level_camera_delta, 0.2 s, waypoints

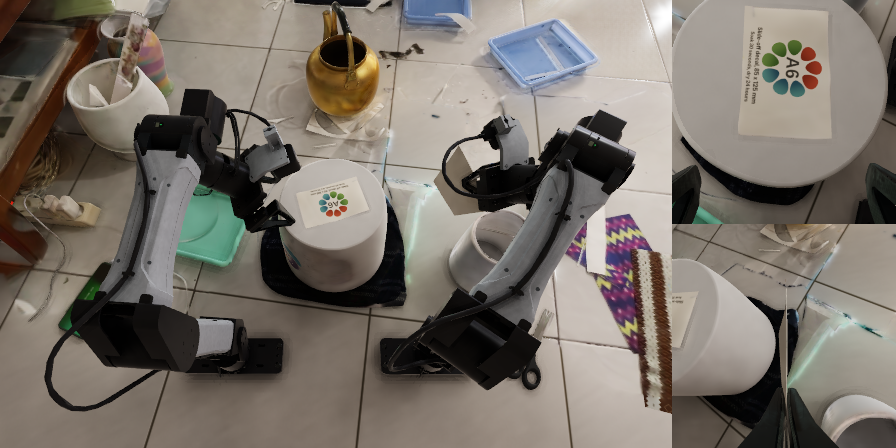R 216 571 369, -44 73 52, 88 25 40, 4. L -110 603 361, 60 80 11, 32 -11 -94, 98. Camera 864, -2 89 46, 100 2 0

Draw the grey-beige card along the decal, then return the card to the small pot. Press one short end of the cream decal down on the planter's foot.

R534507485511482478496 L505484496507504495501
